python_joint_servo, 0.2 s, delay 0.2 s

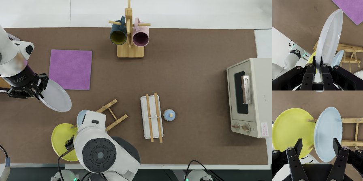R joints 23 12 35 -103 8 133 22, 349 196 234, 1 42 -91, 52 -78 -35, 70. L joints 0 13 -13 -80 1 66 -47, 494 347 294, -45 5 -89, 53 -79 -31, 10. Camera 450 -19 875, 11 -1 -99, 0 -100 1
right.servo_j([0.396, 0.203, 0.616, -1.792, 0.142, 2.323, 0.379])
right.gripper.move(0.070)
left.servo_j([-0.002, 0.228, -0.228, -1.394, 0.024, 1.159, -0.818])
left.gripper.move(0.010)

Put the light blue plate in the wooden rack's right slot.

right.servo_j([0.397, 0.227, 0.618, -1.853, 0.135, 2.412, 0.368])
left.servo_j([-0.003, 0.225, -0.228, -1.395, 0.024, 1.159, -0.819])
left.gripper.move(0.000)
